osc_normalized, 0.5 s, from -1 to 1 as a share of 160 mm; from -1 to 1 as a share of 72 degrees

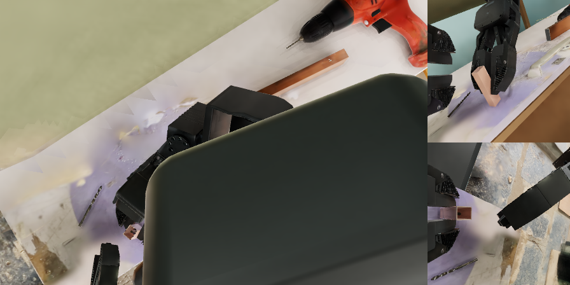R 182 157 34, -23 67 -71, 94 34 1, 16. L 169 208 102, 79 -48 -39, -10 52 -85, 15. Camera 121 39 824, 14 -9 -99, -55 -84 0

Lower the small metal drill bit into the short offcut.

[0.000, 0.000, 0.000, 0.000, 0.000, 0.000, 1.00, 0.029, 0.067, -0.038, -0.302, 0.160, 0.191, 0.62]
